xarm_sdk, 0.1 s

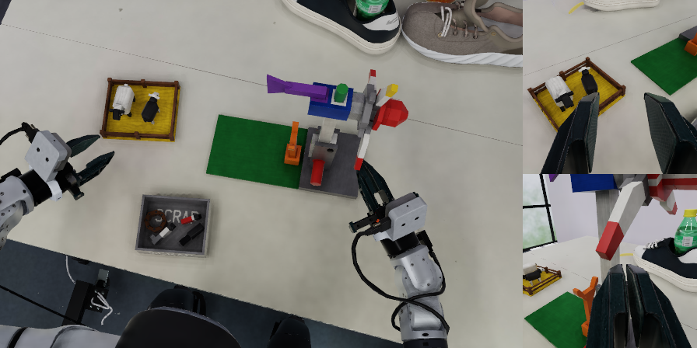R 353 -137 185, 75 65 13, 66 -75 -2, 3. L 290 260 140, 81 -47 -35, -50 -87 1, 33. Camera 79 -60 947, 28 8 -96, 27 -96 0
right.set_servo_cartesian([352.9, -136.6, 184.9, -8.0, -82.4, -131.0])
right.set_gripper_position(28)
left.set_servo_cartesian([289.7, 259.6, 140.0, 178.4, -69.7, -28.6])
left.set_gripper_position(348)

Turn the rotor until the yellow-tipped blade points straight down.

right.set_servo_cartesian([345.2, -142.1, 186.5, -40.1, -88.2, -101.9])
right.set_gripper_position(27)
left.set_servo_cartesian([289.6, 259.5, 140.0, 178.2, -69.6, -28.3])
left.set_gripper_position(351)
